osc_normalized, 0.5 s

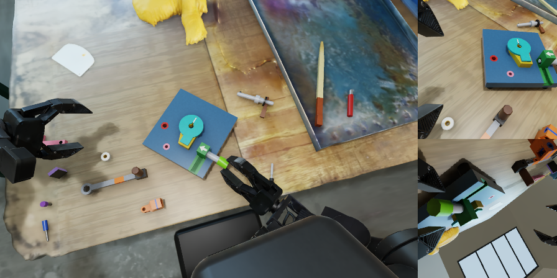R 286 -47 65, 84 52 -11, 34 -36 87, 51. L 447 282 172, 23 -57 -79, -60 56 -58, 93. Camera 170 38 709, 31 -8 -95, -25 -97 0

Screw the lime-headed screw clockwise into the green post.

[0.051, 0.033, -0.012, 0.013, -0.002, -0.002, -0.01, 0.000, 0.000, 0.000, 0.000, 0.000, 0.000, -0.80]
